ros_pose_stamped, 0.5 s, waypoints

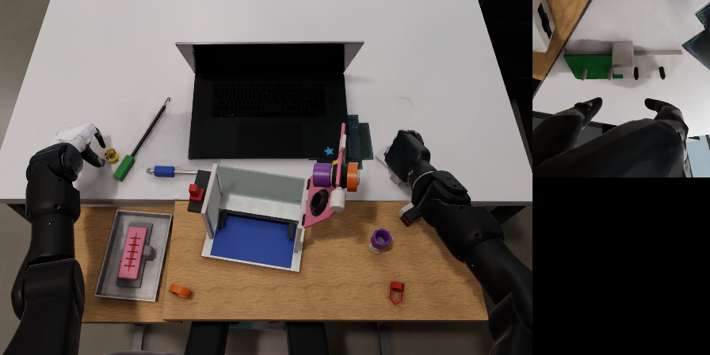R 630 -281 65, 46 -46 -76, 72 70 1, 45, tips 11 87 164, 11 151 178, -5 101 117, -19 108 113, -38 117 110. L 609 394 26, 6 -26 -96, 97 26 -1, 33, tips 10 102 158, 11 158 162, 26 112 111, 34 109 111, 57 108 108. Camera 133 -19 880, 47 4 -88, 9 -100 0
right_pose: {position: {x: 0.6296, y: -0.2809, z: 0.0649}, orientation: {x: 0.367, y: 0.864, z: -0.129, w: 0.320}}
right_gripper: {position: 0.0454}
right_thumb: {thumb_x: 0.0106, thumb_y: 0.0865, thumb_z: 0.1644}
right_index: {index_x: 0.0115, index_y: 0.1515, index_z: 0.1783}
right_middle: {middle_x: -0.0049, middle_y: 0.1006, middle_z: 0.1174}
right_ring: {ring_x: -0.0194, ring_y: 0.1085, ring_z: 0.1132}
right_little: {little_x: -0.0383, little_y: 0.1172, little_z: 0.1104}
left_pose: {position: {x: 0.6093, y: 0.3939, z: 0.0257}, orientation: {x: 0.601, y: 0.788, z: -0.085, w: 0.103}}
left_gripper: {position: 0.0330}
left_thumb: {thumb_x: 0.0103, thumb_y: 0.1018, thumb_z: 0.1583}
left_index: {index_x: 0.0112, index_y: 0.1584, index_z: 0.1620}
left_middle: {middle_x: 0.0258, middle_y: 0.1121, middle_z: 0.1109}
left_ring: {ring_x: 0.0342, ring_y: 0.1090, ring_z: 0.1109}
left_little: {little_x: 0.0574, little_y: 0.1079, little_z: 0.1076}

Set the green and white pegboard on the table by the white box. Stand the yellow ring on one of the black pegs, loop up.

right_pose: {position: {x: 0.6149, y: -0.2686, z: 0.0319}, orientation: {x: 0.349, y: 0.871, z: -0.127, w: 0.320}}
right_gripper: {position: 0.0405}
right_thumb: {thumb_x: 0.0106, thumb_y: 0.0864, thumb_z: 0.1644}
right_index: {index_x: 0.0115, index_y: 0.1516, index_z: 0.1783}
left_pose: {position: {x: 0.6112, y: 0.3759, z: 0.0096}, orientation: {x: 0.607, y: 0.783, z: -0.092, w: 0.099}}
left_gripper: {position: 0.0337}
left_thumb: {thumb_x: 0.0104, thumb_y: 0.1024, thumb_z: 0.1582}
left_index: {index_x: 0.0112, index_y: 0.1583, index_z: 0.1620}
